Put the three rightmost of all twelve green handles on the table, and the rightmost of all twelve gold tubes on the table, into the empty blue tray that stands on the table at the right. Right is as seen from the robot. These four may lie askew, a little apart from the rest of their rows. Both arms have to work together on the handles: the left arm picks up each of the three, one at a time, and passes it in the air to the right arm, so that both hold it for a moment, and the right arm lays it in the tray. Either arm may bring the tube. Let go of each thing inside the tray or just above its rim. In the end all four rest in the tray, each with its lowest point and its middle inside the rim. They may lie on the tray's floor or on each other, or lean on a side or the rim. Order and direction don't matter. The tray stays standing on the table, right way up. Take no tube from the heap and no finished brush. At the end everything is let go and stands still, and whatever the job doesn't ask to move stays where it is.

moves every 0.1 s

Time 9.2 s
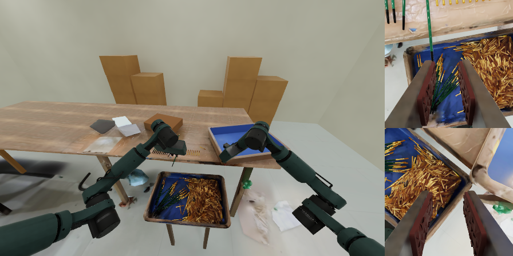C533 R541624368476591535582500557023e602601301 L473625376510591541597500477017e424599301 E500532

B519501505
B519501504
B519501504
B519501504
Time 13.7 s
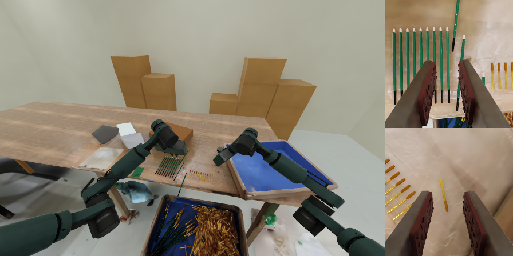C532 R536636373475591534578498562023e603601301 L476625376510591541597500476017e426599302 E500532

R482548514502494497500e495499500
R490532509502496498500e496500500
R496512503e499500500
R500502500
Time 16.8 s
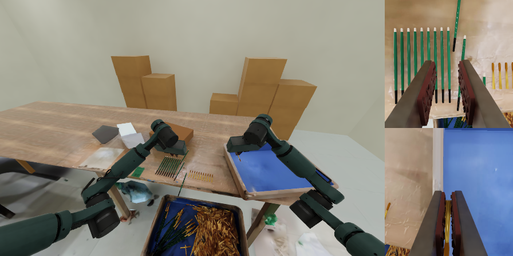C532 R561617372499591541600498506003e602598304 L476625377510591541597500476017e426599302 E500532

R514491498501505501498
R503498500e495503499
Re494503499
hold
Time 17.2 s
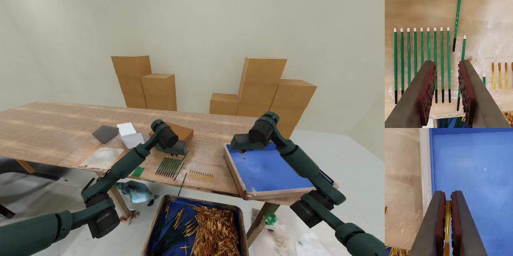C532 R564614372500591542600499502003e603599303 L476625377510591541597500476017e426599302 E500532

hold
hold
R501503500e498504498
R503511499501500501498e496515492
R507521498502501502498e493528484
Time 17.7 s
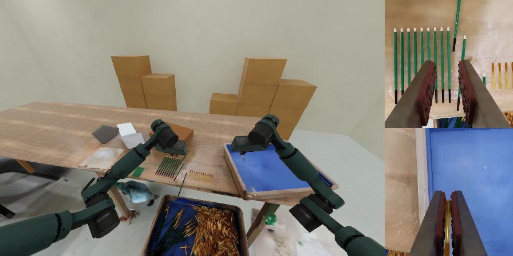C532 R566618372500590543600499502003e602603300 L476625377510591541597500476017e426599302 E500532

R513531495502502503498e491537476
R520538490501504503498e489542468
R528544485500507502498e488543463
R533545481499508500498e488539460
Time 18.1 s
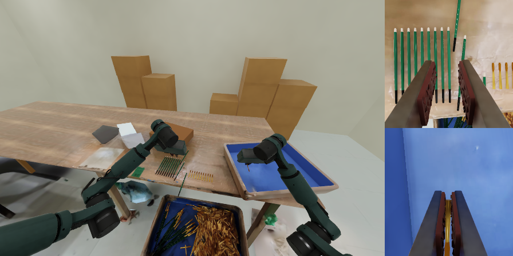C532 R576634367501590544600502495003e598620287 L476625377510591541597500476017e426599302 E500532

R535541478498508499498e489532463
R530535478497507499498e492524468
R519522486498505499498e495513481
R507509494e498505492
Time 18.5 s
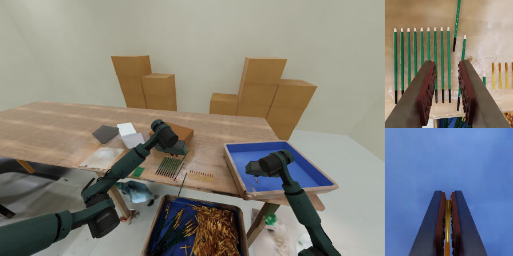C532 R587646360506591542599500486003e595629276 L476625377510591541597500476017e426599302 E500532

R501502499
hold
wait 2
L508514492e500508496
L526546470500500501500e500526484
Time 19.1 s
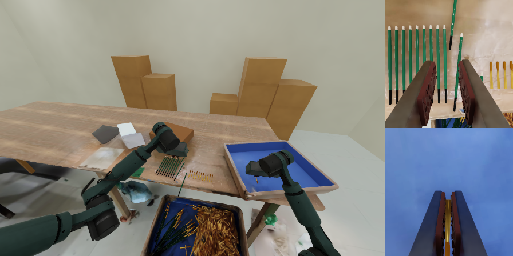C532 R587646360506591542599500486003e595629275 L479629373510591541597501477017e426602300 E500532

L540569449499501501500e500539474
L535559451499502500500e500533476
L514526476e499515488
L502506495
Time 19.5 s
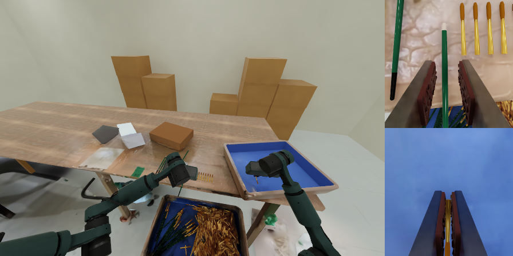C532 R587646360506591542599500486003e595629275 L490648359510591540597501475017e426612293 E500532

hold
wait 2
R500503500 L499504503
R500506499 L498508507500501500500
R500506499 L499509505
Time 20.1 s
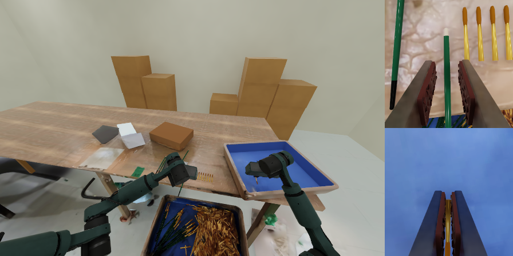C532 R586647360505591542599500486003e595629275 L490649361510591541597501474017e426612293 E500532

R500506500e516500499 L500508501e507508490
R500505500e519499501 L499507498e509509488
R500505500 L499506497
R500502500500500500518 L500503498499500500483
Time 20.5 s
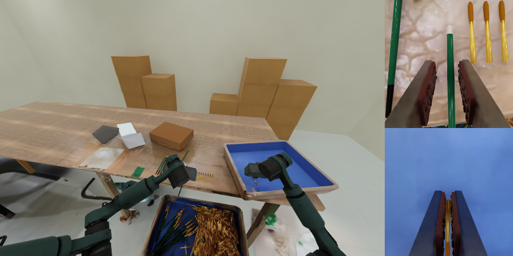C532 R586649360505591542599501487008e599630274 L489652361510591541597501474011e427615290 E500532

R500501500500500500518 L500501499500500500483
R500500500500500500508
hold
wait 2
R500490500 L500487500
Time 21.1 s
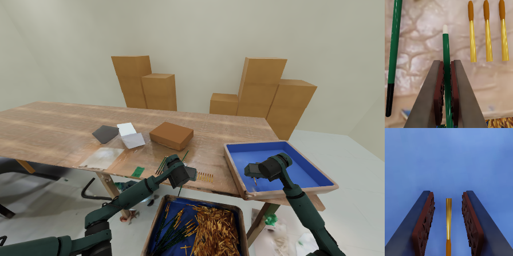C532 R586649360505591542599500487021e599629275 L489651360510591541597501474004e428614290 E500532

R500478500 L501473500
R491469501501499503500 L505463504500500496497
R483464502503498506500e501488517 L508458507501499493497e512489504
R472463502504498509530e496489516 L512460509502498491497e513490502
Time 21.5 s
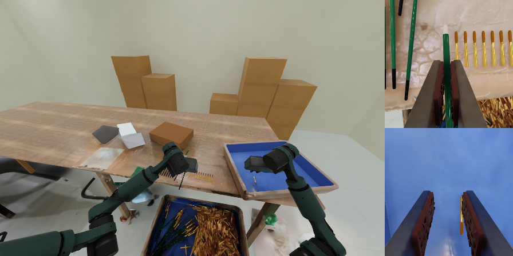C532 R581635360499590544599507488027e597625281 L491636362516590541597494475004e431610293 E500532

R463465502505497510530 L517465510503498490497
R459469502505497510516 L518468511503498489497
R457473502505497510500 L518469512502499489497
R457474502505498510500 L518470512502499489497
